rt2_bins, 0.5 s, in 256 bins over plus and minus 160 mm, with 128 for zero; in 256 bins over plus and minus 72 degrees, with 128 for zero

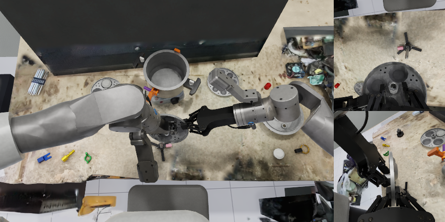R 336 -47 221, -5 90 -43, 90 -14 -41, 7. L 320 5 202, 8 -27 -96, 3 96 -26, 32. Camera 146 0 849, 34 0 -94, 0 -100 0

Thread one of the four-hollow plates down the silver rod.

0 128 128 128 128 128 128 255 128 127 125 128 128 128 145
